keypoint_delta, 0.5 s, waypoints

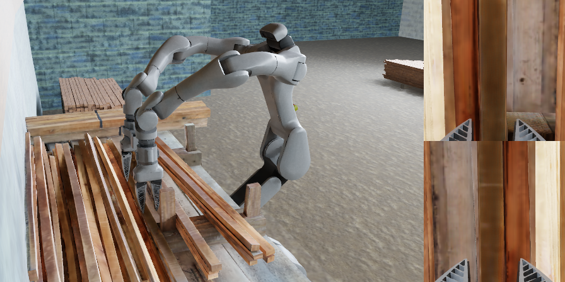R -321 772 1689, -3 100 -8, -94 -5 -34, 47. L -226 782 1444, 0 100 -4, 93 2 36, 39. Base. Camera 908, 0 34 94, 100 0 0

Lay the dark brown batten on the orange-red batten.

R499500500505500500496499497 L501535500504501501496501497 B500500500
